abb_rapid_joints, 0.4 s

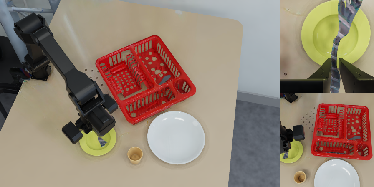R joints -41 108 82 -66 -1 -3, 261 -221 67, 0 2 -100, -61 -79 -2, 10. Camera 490 -685 1133, -8 50 -86, 99 15 0
MoveAbsJ [-40.7,107.7,82.3,-65.7,-0.8,-2.8], vmax, fine, tool0;
g_MoveTo 9.5;

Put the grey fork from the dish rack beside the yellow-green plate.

MoveAbsJ [-53.3,96.7,61.5,-56.2,-1.0,19.2], vmax, fine, tool0;
g_MoveTo 0.0;
